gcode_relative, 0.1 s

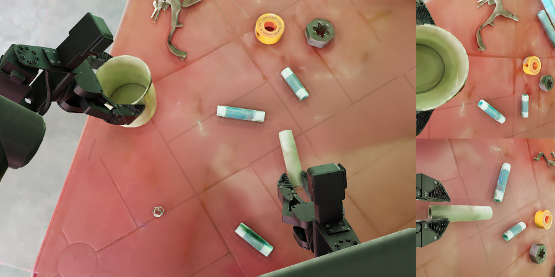R 269 -143 44, 67 -2 -74, -3 -100 0, 25. L 485 116 94, 17 -57 -80, -95 -31 1, 95. Camera 144 48 836, 28 -6 -96, -21 -98 0

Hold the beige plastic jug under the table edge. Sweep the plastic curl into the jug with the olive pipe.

T1 G91 G1 X1.4 Y1.3 Z3.7 A0.2 B-0.2 C0.0 S0.0
T2 G91 G1 X1.8 Y1.4 Z4.0 A0.0 B-0.2 C0.0 S53.6
